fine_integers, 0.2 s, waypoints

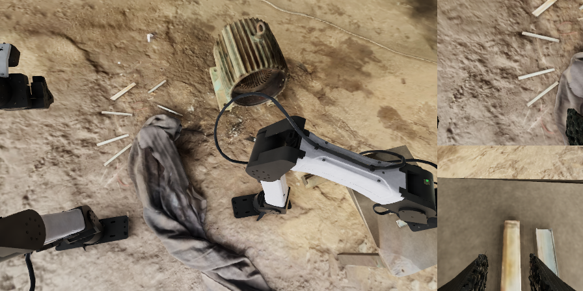R -93 -577 265, 8 -77 -64, -100 -10 0, 34. L 272 307 320, 46 0 -89, -1 -100 -1, 94. Camera -103 -22 778, 40 -16 -90, -18 -98 10
-9326,-57698,26454,17933,-16275,8448,3355,27225,30722,32017,-30445,191,-7448,9400

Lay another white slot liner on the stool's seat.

-6517,-56637,27929,18042,-16408,8429,3424,27220,30716,32033,-30444,199,-7455,9400
